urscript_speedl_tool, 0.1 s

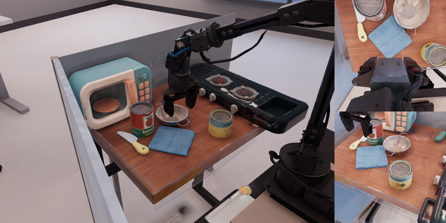R 27 352 552, -4 100 6, 82 0 57, 56. Camera 482, -1 55 83, 100 1 0

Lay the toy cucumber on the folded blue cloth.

speedl(in_tool([0.050, 0.037, 0.013, -0.03, -0.01, -0.02]), a=5)
rq_move(0)
